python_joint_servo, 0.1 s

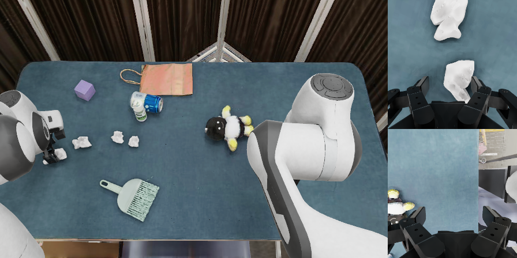R joints -1 -40 -1 -154 -1 111 45, 322 -261 304, -4 0 -100, -100 2 4, 85. L joints 20 23 4 -136 -4 159 48, 458 455 23, 0 0 -100, -91 -41 0, 66. Camera 12 -42 1079, 46 1 -89, 4 -100 1
right.servo_j([-0.015, -0.698, -0.018, -2.684, -0.016, 1.946, 0.782])
right.gripper.move(0.085)
left.servo_j([0.341, 0.398, 0.063, -2.374, -0.071, 2.768, 0.838])
left.gripper.move(0.066)

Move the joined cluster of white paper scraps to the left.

left.servo_j([0.316, 0.259, 0.062, -2.394, -0.039, 2.649, 0.850])
